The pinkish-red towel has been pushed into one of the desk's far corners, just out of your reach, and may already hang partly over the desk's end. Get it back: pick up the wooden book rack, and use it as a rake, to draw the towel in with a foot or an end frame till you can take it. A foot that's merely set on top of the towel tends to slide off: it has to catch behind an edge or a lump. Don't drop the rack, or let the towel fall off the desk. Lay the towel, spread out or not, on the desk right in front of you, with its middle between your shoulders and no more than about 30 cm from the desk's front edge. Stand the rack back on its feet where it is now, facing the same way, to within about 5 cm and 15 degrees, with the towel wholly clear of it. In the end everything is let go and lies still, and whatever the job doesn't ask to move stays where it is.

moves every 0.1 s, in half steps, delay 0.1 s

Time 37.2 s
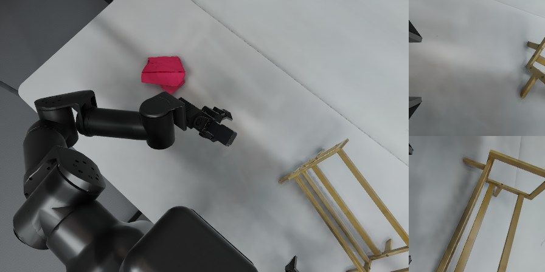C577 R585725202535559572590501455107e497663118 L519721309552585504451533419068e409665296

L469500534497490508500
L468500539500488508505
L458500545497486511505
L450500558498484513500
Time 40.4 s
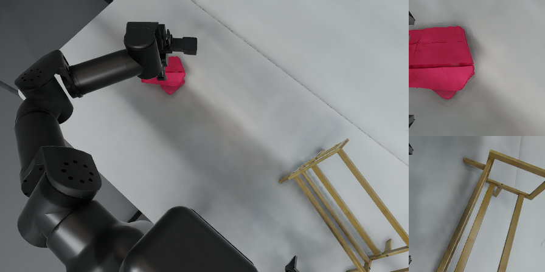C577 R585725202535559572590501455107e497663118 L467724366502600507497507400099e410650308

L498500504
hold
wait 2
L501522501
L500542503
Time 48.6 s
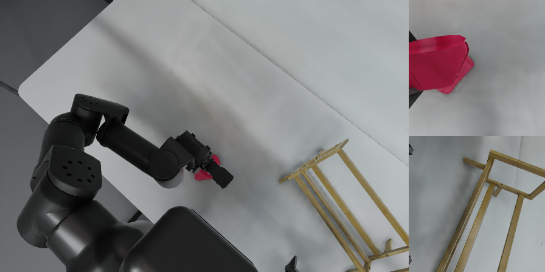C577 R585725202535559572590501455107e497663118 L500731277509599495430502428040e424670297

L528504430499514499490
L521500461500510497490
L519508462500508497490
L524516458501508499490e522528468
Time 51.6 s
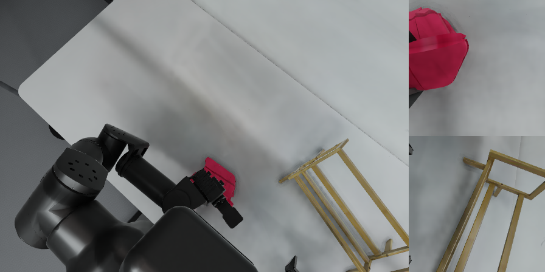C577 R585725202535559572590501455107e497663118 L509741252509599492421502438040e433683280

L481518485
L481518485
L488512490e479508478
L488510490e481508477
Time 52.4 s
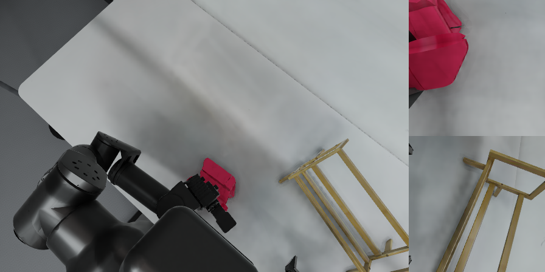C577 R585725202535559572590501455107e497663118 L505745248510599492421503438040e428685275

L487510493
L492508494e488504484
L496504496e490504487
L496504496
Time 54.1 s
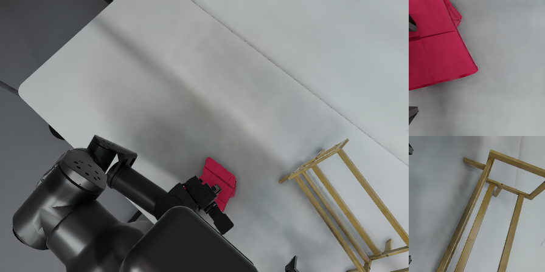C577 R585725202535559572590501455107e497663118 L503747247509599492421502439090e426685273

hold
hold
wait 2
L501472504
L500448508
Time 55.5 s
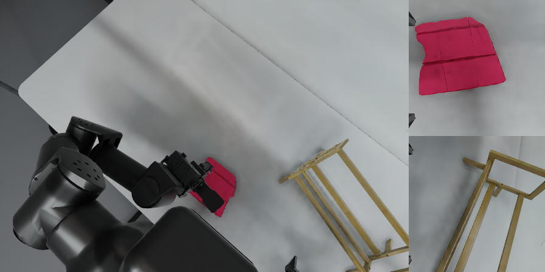C577 R585725202535559572590501455107e497663118 L495726263513599490426503433097e415676285

L456486564500488497500
L468492542499492499500
L468490542499492499500
L462488550497490497500
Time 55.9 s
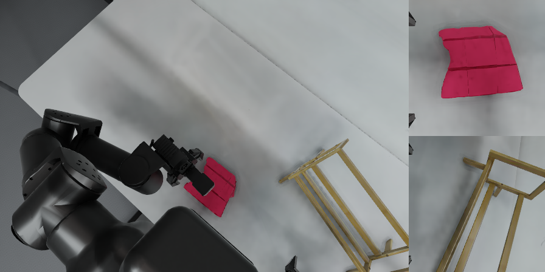C577 R585725202535559572590501455107e497663118 L489724272516598489431503428097e404669288

L457486562500490497500
L466490546501492499500
L471492536500492500500e461474488
L474494528497494500500e465476486
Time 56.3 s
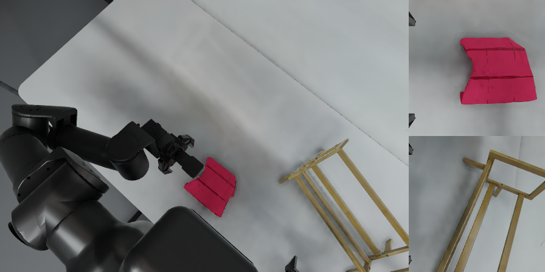C577 R585725202535559572590501455107e497663118 L483721282519598489435504424097e394660288

L475496529499494499500
L478496523
L482498519500496500500
L487498515
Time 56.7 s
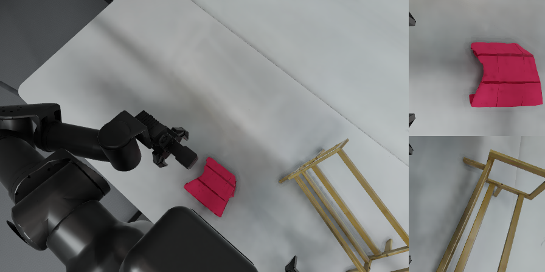C577 R585725202535559572590501455107e497663118 L479720287520597489438504422097e389656286

L487498512
L488500511500498500500
L490500510
L490500510500496500500
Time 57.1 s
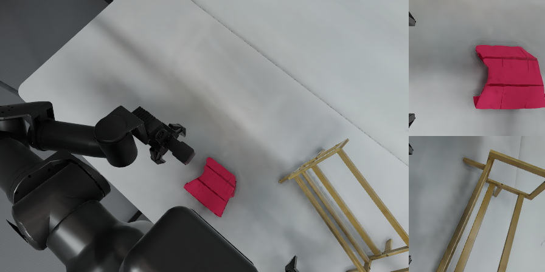C577 R585725202535559572590501455107e497663118 L477719289521597489439504421097e387654285

L491500511
L493500507
L496502501
Le499506493
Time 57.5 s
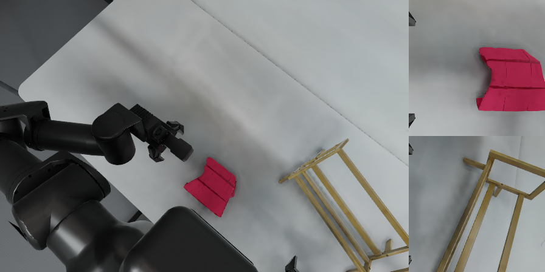C577 R585725202535559572590501455107e497663118 L476719291522597489440505420097e385653285

hold
hold
hold
hold
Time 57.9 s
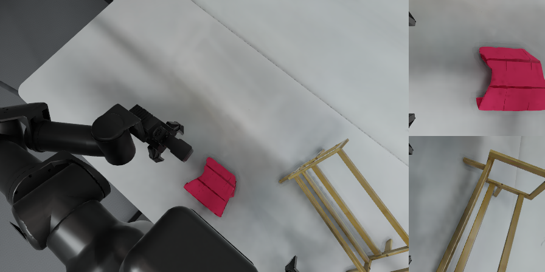C577 R585725202535559572590501455107e497663118 L476719291522597489440504420097e385654284

hold
hold
hold
hold
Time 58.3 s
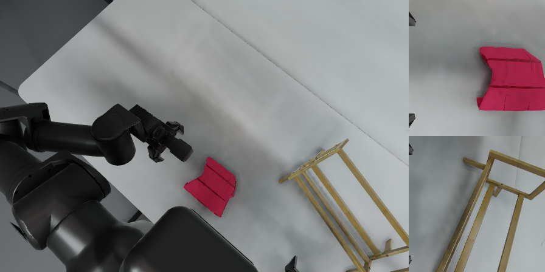C577 R585725202535559572590501455107e497663118 L476719291521597489440505420097e385654284

hold
hold
hold
hold
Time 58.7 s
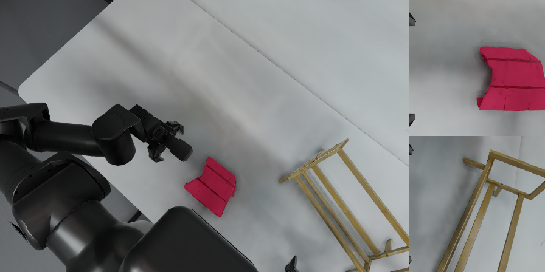C577 R585725202535559572590501455107e497663118 L476719291521597489440504420097e385654284

hold
hold
hold
hold
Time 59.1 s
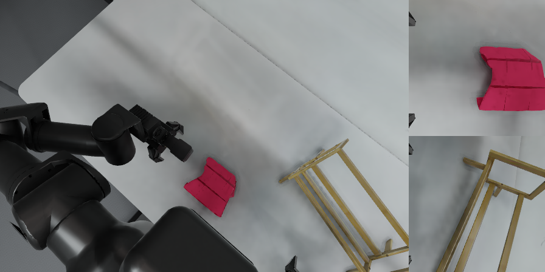C577 R585725202535559572590501455107e497663118 L476719291521597489440504420097e385654284

done
